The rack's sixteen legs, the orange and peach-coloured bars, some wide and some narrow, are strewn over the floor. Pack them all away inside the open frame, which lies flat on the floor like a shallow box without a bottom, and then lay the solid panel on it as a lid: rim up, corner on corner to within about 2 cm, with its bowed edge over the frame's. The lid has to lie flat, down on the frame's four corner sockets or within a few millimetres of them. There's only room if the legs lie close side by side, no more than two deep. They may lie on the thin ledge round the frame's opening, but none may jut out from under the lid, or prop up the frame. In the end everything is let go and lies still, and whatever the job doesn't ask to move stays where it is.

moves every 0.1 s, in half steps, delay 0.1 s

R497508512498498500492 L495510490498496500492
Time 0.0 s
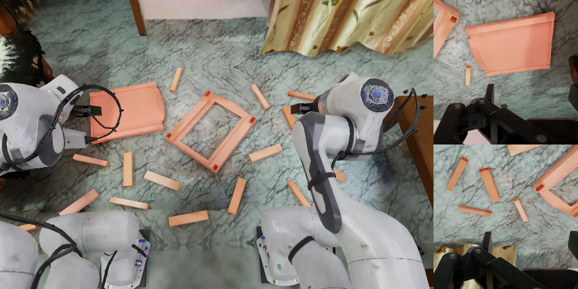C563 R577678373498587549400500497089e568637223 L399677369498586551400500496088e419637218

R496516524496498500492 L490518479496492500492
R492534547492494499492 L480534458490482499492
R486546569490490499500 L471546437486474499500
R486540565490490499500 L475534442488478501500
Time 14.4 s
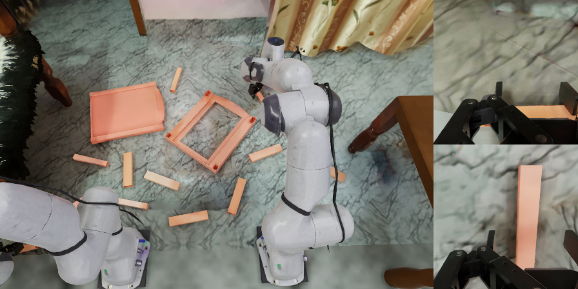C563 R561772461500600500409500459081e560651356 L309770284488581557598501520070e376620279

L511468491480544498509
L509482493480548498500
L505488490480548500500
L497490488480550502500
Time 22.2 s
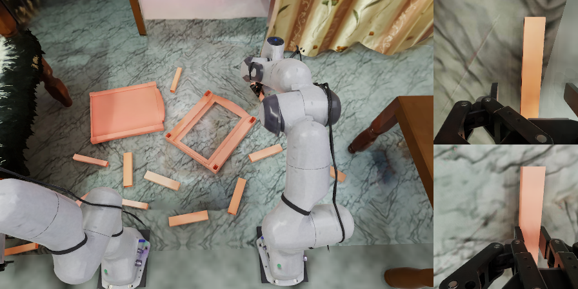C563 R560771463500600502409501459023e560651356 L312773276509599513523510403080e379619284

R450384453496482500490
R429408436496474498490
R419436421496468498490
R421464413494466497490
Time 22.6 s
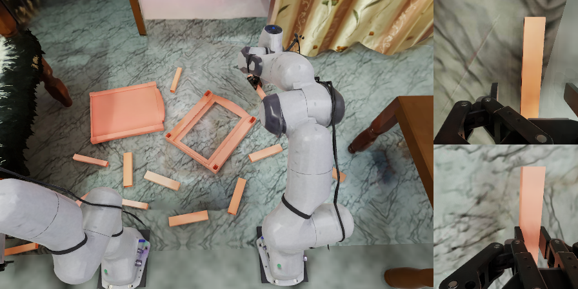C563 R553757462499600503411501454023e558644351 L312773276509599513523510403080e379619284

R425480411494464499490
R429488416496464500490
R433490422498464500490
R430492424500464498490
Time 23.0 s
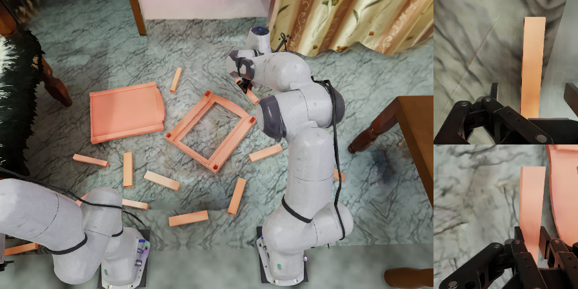C563 R540755454499600500419499442023e555638346 L312773276509599513523510403080e379619284

R428494423500464498490
R430494426500464498490
R430502426500464498490
R436506430500466498490
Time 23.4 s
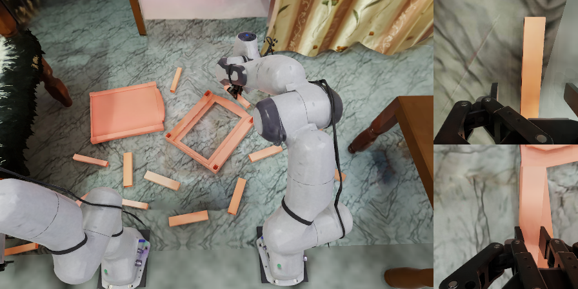C563 R529755447499600500427499432023e552636343 L312773276509599513523510403080e379619284

R449508437500470498490
R464518447500476498490
R480522456500480500490
R489524465500482500490
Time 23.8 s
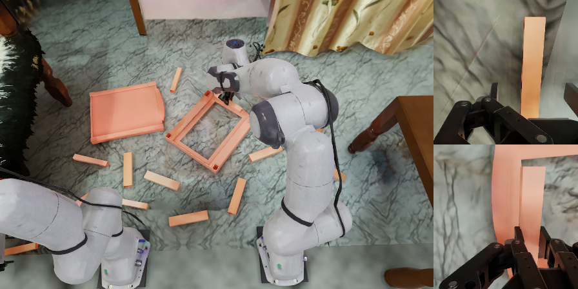C563 R518759440500600500436499424023e549635342 L312773277509599513523510403080e379619284

R494520471502484500490
R500520478502488498490
R502522482502490498490
R503524484500490498490
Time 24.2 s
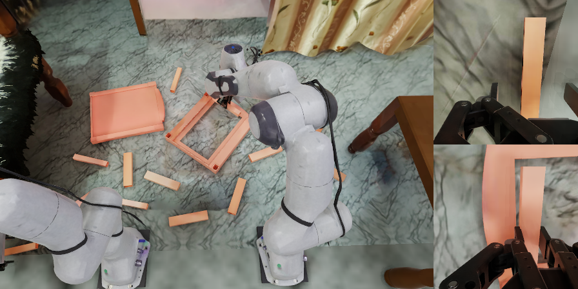C563 R517762438499600500438500421023e549635342 L312773277509599513523510403080e379619284

R503524486500492498490
R501522488500492500490
R501522490500492500490
R501522490500492500490
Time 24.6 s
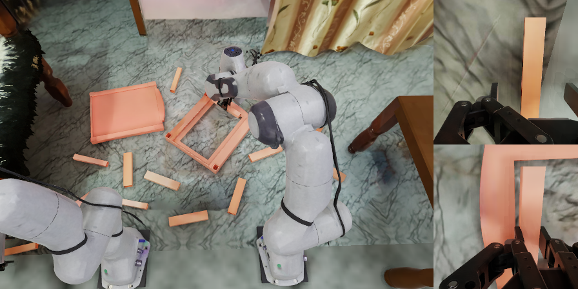C563 R517764437500600500438500421023e549636342 L312773277509599513523510403080e379619284

R501518490500492500490
R501512490500492500490
R501508492500492500490
R501504492500492500490
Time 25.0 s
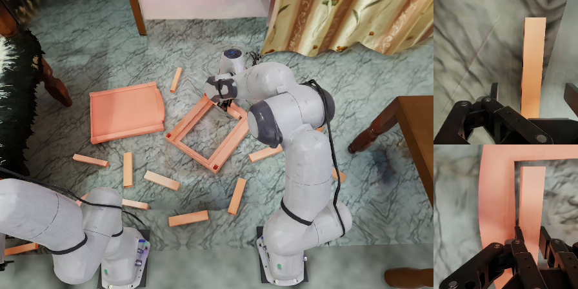C563 R517767437500600500438499421023e548637343 L312773277509599513523510403080e379619284

R501504492502492500490
R501504492502492500490
R501504492500492500490
R501504490500492500490
R501504488500492500490
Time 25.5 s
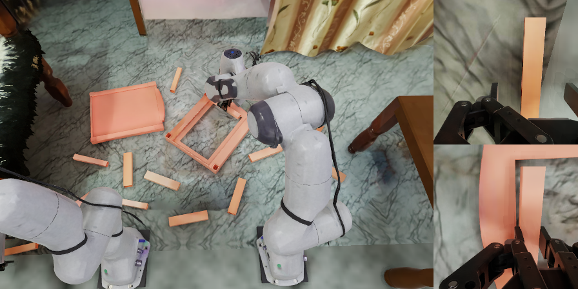C563 R517766437500600500438500421023e548637343 L312773277509599513523510403080e379619284

R501504488500492500490
R501504488500492500490
R501504488500492500490
R501504488500492500490
R503504490500492500490
R503502492
R504498496
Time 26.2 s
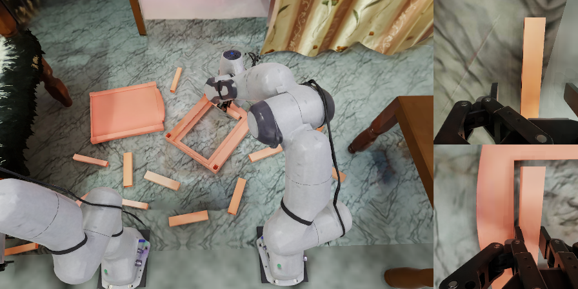C563 R517767436500600500441500420023e548637343 L312773277509599513523510403080e379619284

R504496498
R504496498
R504496498
R504496498
R504496498
R502496498
R502496498
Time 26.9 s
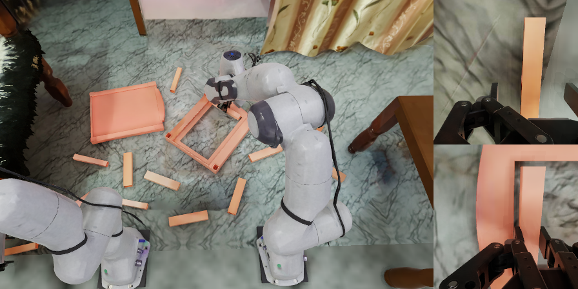C563 R517768436500600500441500419023e549637343 L312773277509599513523510403080e379619284

R502496498
R502496496
R502496496
R500500496 L500502500
R500504496 L500506500
R500510498 L500506500500500500460
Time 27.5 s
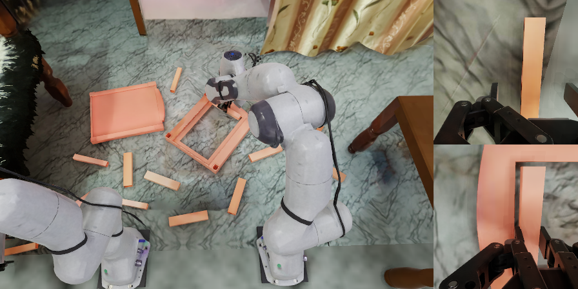C563 R517768436499600500442500419023e549637343 L312773277509599513523510403080e379619284

R500514500 L500506500500502500460
R500516502 L500506500500502500460
R500518502 L500506500500502500460
R500516504500500498514 L500506500500500500460
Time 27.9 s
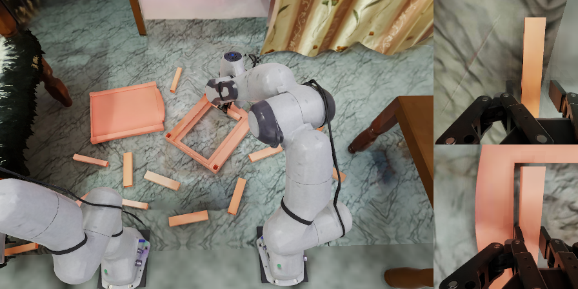C563 R517769436499600500442500419023e549637343 L312773277509599513523511403043e379619284

R500512504500500498510 L500506500500500500461
R500508504500502500510 L500506500500500500471
R498506504500502500505 L500506500500500500477
R498506504 L500506500500500500477
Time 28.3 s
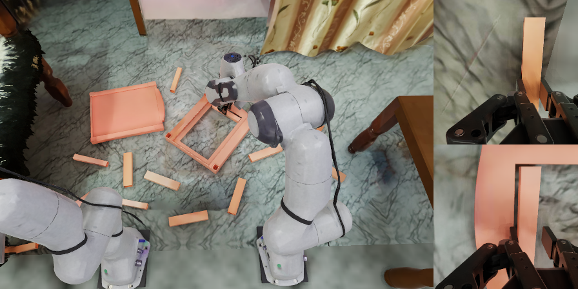C563 R517770436500600500442500419033e549637344 L312773277509599513523511403023e379619284

R498506504 L500506500500500500477
R498506504 L500506500
R498506504 L500506500
R498506504 L500506500
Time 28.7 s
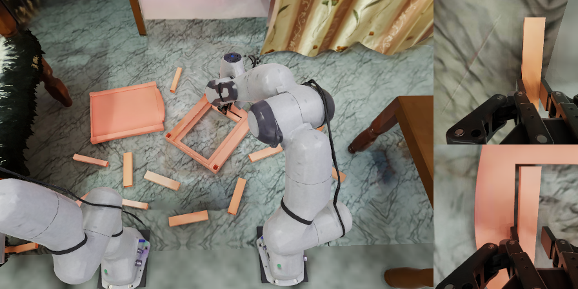C563 R517770436500600500442500419033e549637344 L312773277508599513523511403023e379619284

R498504504 L500506500
R498502504 L500506500
R498500504 L500506500
R497484506 L502492498
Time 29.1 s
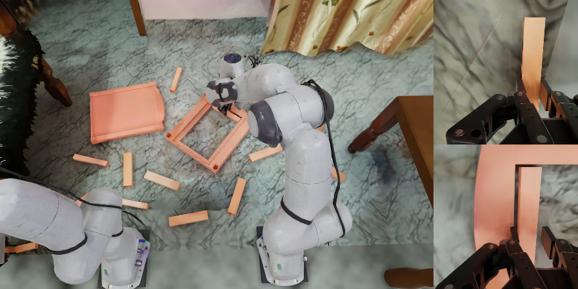C563 R517771436500600500442500419033e549637344 L312773277508599513524511403023e379618284

R497470506 L504478496
R504448500 L519452488496494500490
R513430491 L534426479492488501490
R526428478498502500540 L553406468490482503490
R537432467496502498540 L571396468490478505490
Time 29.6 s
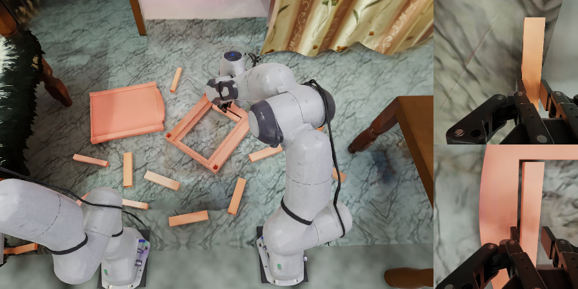C563 R517767437499600502442501419033e549636343 L313770275509599511525508404023e382617283

R544444456496500498540 L583394471489478507490
R538460455496500498536 L574414482494482505490
R540468451496498498524 L573418486493482507490
R543470450496498500512 L576420483491484507490
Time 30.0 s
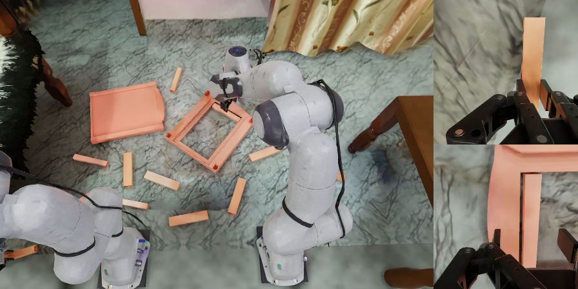C563 R521761436500600502440501420074e552632339 L321759270506600507534504406023e399611277

R549472448 L580418475487482507490
R542472455 L566428478491484507490
R542472455 L565422486491488509490
R540474455 L569418490491490509490
